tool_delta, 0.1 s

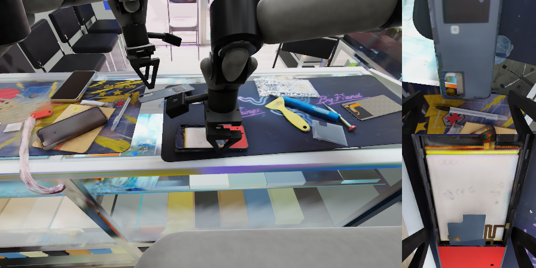R 41 335 312, 0 100 0, -5 0 100, 84. L -147 297 480, 11 96 -25, 38 -27 -88, 89. Base. Camera 356, 0 73 68, 100 0 0

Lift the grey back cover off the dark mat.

R500499499500500500501 L500500500500500500501 B500500500
